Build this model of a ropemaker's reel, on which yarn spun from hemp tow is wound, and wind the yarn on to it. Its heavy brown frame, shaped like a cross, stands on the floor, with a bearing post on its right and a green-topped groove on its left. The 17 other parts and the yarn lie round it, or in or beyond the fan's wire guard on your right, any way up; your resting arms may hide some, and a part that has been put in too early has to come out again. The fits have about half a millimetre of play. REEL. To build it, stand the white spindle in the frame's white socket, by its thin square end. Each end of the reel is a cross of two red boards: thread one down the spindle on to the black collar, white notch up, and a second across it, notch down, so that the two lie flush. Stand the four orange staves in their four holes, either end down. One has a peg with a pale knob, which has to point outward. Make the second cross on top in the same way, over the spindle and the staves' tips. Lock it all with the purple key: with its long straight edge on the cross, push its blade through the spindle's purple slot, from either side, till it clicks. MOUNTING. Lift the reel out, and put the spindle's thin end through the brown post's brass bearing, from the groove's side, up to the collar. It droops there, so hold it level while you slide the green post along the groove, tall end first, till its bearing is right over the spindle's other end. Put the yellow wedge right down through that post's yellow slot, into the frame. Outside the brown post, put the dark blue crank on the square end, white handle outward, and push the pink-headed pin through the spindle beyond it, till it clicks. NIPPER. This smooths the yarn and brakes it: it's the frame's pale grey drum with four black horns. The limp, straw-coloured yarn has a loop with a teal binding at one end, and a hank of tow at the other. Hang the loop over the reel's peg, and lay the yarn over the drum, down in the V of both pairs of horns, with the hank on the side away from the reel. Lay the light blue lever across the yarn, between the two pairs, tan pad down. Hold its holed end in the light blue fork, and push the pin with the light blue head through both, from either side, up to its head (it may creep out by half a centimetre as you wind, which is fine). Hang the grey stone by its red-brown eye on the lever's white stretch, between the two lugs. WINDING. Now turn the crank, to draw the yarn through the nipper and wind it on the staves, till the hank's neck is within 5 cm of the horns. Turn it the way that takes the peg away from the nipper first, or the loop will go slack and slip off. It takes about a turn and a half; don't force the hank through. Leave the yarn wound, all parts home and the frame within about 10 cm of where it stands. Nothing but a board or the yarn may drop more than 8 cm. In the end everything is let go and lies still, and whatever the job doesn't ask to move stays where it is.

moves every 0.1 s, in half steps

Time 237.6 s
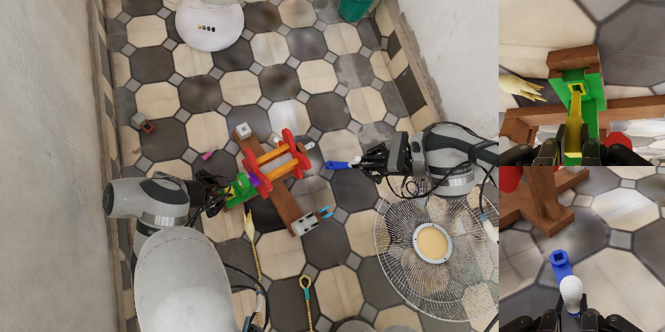C571 R605736330433571521530500595019e637601237 L503722301567571521469501595020e498588214

L502496500
hold
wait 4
L502506500500500502490
L506512502500498504490
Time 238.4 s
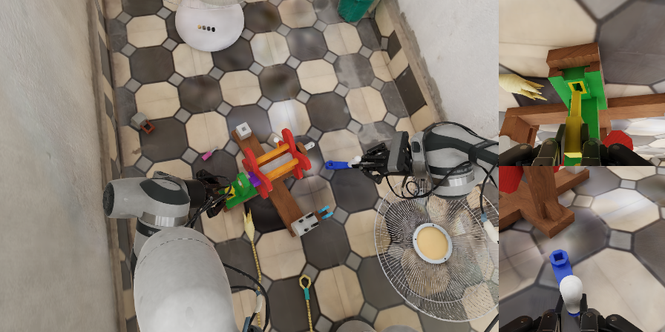C571 R605736330433571521530500595019e637601237 L504722301567571521469500595020e498588213

L504512502
L502506502
hold
L498508502
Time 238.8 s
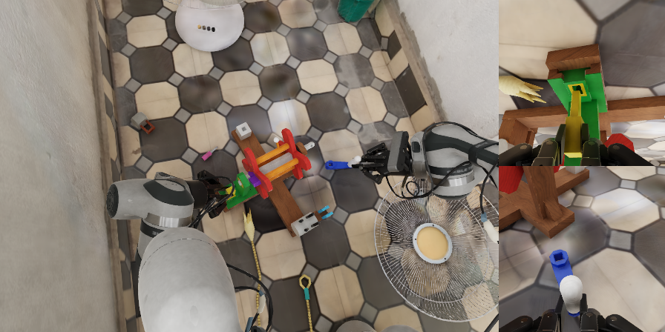C571 R605736330433571521530500595019e637601237 L504723301566572522468500595020e498588214

L500514502
L500514502
L498512502
L500514500
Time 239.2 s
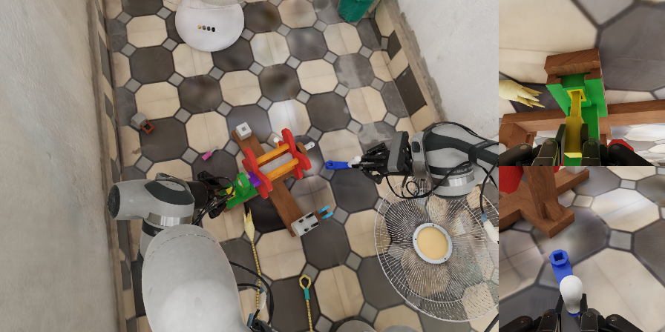C571 R605736330433571521530500596019e637601237 L504725301566572522468500595020e499589215

L500514500
L500514502
L500514502
L500514502
